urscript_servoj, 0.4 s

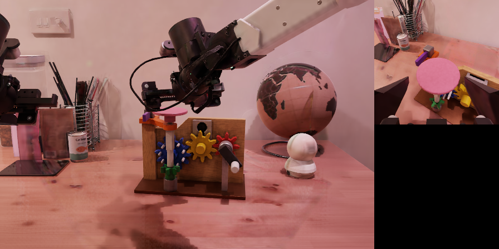R joints 48 98 71 -3 24 11, 383 24 219, 81 33 -48, 39 -92 1, 86. L joints -14 33 35 -36 -12 -8, 240 280 215, 82 0 -57, 0 100 0, 30. Camera -338 -16 350, 97 1 -23, 2 -100 0
servoj([0.8427, 1.7080, 1.2317, -0.0454, 0.4150, 0.1931]) # right
rq_move(4) # right
servoj([-0.2511, 0.5677, 0.6122, -0.6340, -0.2093, -0.1334]) # left
rq_move(169) # left

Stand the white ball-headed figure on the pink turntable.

servoj([0.8635, 1.4999, 1.0429, -0.0880, 0.4400, 0.2131]) # right
rq_move(0) # right
